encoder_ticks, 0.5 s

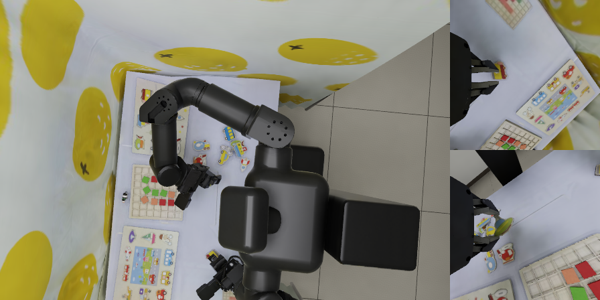R joints -90 -23 121 -110 -138 60 -39, 173 -90 91, -35 -10 -93, 85 -46 -27, 51. L joints 65 22 10 -149 83 26 55, 133 248 67, 35 0 -94, 64 -73 24, 22. Camera 129 -119 1473, 0 -5 -100, -100 -10 0
1027,1786,3423,795,477,2735,1605,51,2792,2299,2166,355,2998,2345,2677,22

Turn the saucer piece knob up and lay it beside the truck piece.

1020,1808,3330,884,553,2822,1760,36,2912,2295,2247,350,3049,2291,2422,22
